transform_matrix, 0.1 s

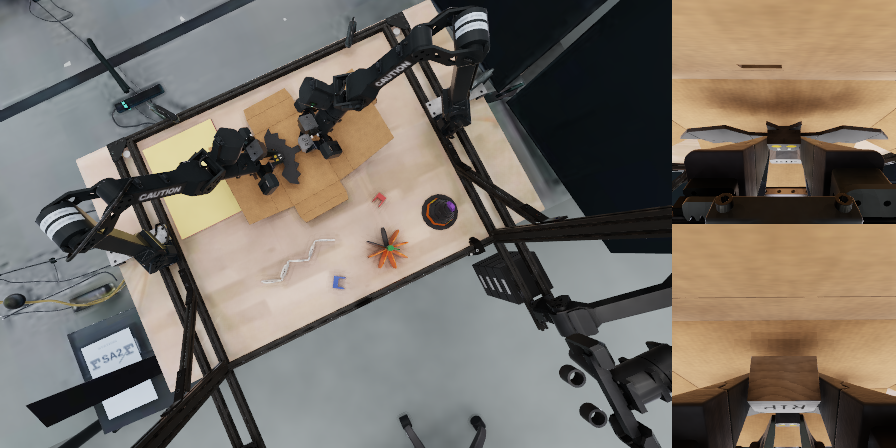R 124 -47 31, -5 66 -75, -100 -7 1, 42. L 114 49 49, 5 -75 -66, 100 8 -1, 26. Camera -201 4 871, 8 -3 -100, -43 -90 -1
right matrix: 0.046 -0.998 -0.050 0.124 -0.747 -0.068 0.662 -0.047 -0.663 0.007 -0.748 0.031; gripper: 0.042
left matrix: -0.055 0.997 0.052 0.114 0.660 0.075 -0.747 0.049 -0.749 -0.007 -0.662 0.049; gripper: 0.026

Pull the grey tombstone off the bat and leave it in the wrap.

right matrix: 0.056 -0.997 -0.058 0.124 -0.744 -0.080 0.664 -0.050 -0.666 0.006 -0.746 0.032; gripper: 0.000
left gripper: 0.000
